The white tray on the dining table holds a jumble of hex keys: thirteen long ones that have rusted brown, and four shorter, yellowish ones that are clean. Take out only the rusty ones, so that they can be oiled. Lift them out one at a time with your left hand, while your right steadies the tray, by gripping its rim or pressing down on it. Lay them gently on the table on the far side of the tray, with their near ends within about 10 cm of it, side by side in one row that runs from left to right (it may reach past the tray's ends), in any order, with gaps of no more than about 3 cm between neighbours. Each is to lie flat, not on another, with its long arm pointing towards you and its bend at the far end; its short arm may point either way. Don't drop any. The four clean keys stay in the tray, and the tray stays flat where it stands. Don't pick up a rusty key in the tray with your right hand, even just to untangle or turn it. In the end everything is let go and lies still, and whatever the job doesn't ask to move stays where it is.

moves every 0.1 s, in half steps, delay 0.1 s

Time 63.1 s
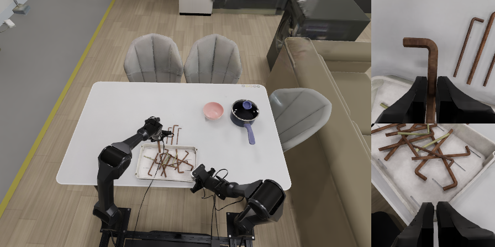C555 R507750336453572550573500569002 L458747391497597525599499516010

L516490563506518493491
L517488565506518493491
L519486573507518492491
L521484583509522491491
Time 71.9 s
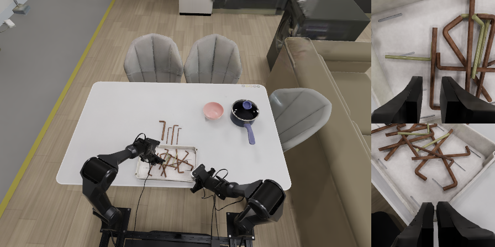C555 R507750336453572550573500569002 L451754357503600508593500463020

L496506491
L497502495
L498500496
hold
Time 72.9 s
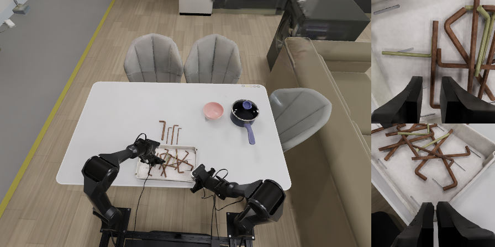C555 R507750336453572550573500569002 L451756356502600505593500464020

L502514504
L504512505
L504514505
L504516505
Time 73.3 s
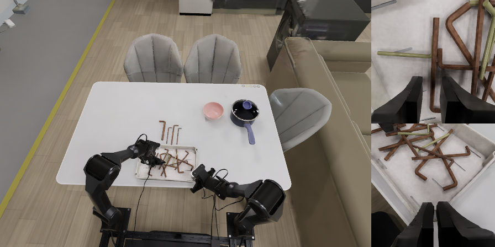C555 R507750336453572550573500569002 L450758356501600505593500464020

L504514505
L504512505
L504506505
L504504505
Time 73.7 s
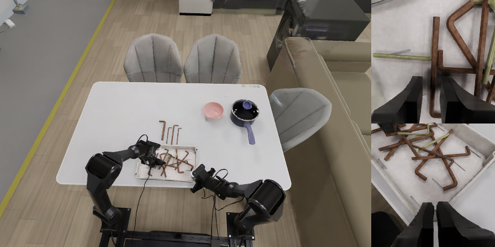C555 R507750336453572550573500569002 L450760356501600505593500464020

L504504505
L504504505
L504504505
L504504505
L504504505
L504504503
L504504503502502499480
L504504503502502499480
L503504501502502499493
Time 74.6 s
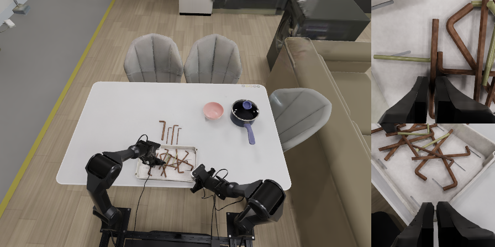C555 R507750336453572550573500569002 L451760356502600505593500464006

L502504499
L502504499
hold
L503504501
hold
L502492499
L502482499
L502462499
L502444499
L503428501
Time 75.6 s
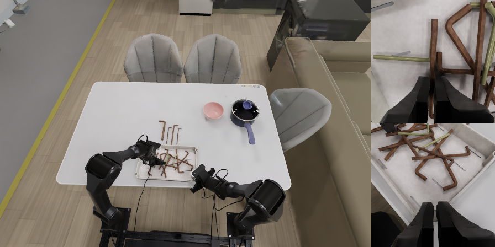C555 R507750336453572550573500569002 L451759356502600506593500463005

L504422503
L504442503
L501462502
L501478502
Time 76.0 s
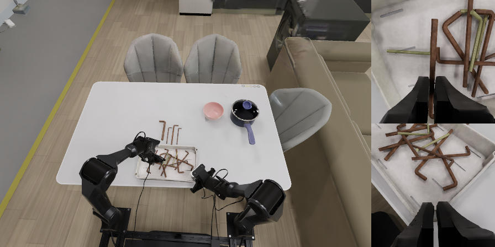C555 R507750336453572550573500569002 L451751356501600505593500463005

L502482504
L502482504
L502482504
L502484504
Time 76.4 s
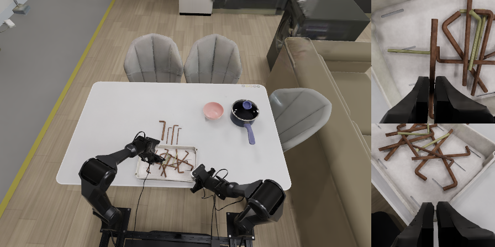C555 R507750336453572550573500569002 L451750356502600505593500463005

L501490502
L501496502
hold
hold
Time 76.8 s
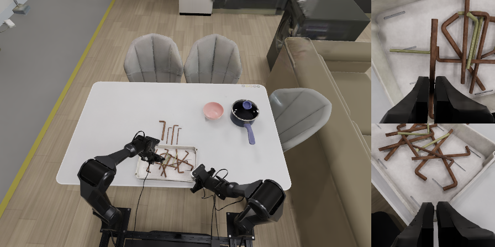C555 R507750336453572550573500569002 L451749356502600506593500463005

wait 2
L495488522501510502496
L488476545501522502496
L483480554500536504496
L480496551498544505496
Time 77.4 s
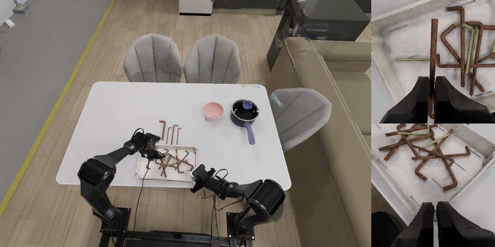C555 R507750336453572550573500569002 L451745361503600507590501456005

L480508542496548506496
L483508539496548506496
L485506538496548506496
L485506538498548505496
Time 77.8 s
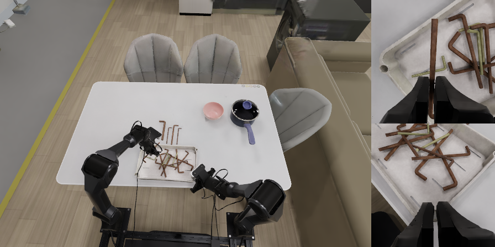C555 R507750336453572550573500569002 L449745369502600506575502434005

L485504538498550505496
L485504538498550505496
L486504540498548505496
L485502538498548505496
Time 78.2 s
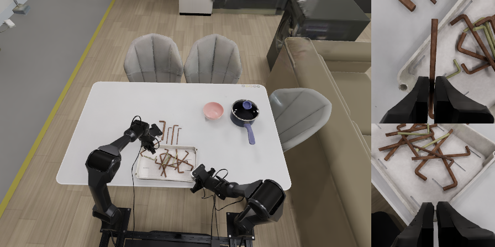C555 R507750336453572550573500569002 L447746376502600505553503415005

L485502538500548504496
L483500539499550503496
L483500539499550503496
L483498539497548504496
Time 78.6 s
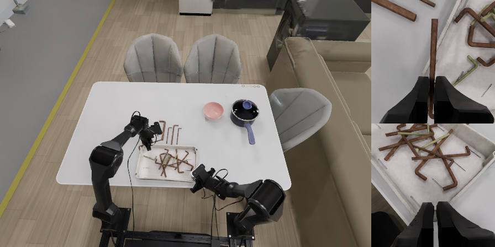C555 R507750336453572550573500569002 L445746383501600504527504404005

L486498537497548504496
L486496537499548503496
L486496537499548503496
L485496538499548503496
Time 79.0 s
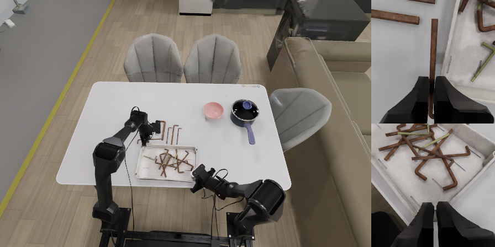C555 R507750336453572550573500569002 L443747390501600503500503400005

L485496538501548502496
L484496536504548503496
L484500536505550502496
L485502538505550502496
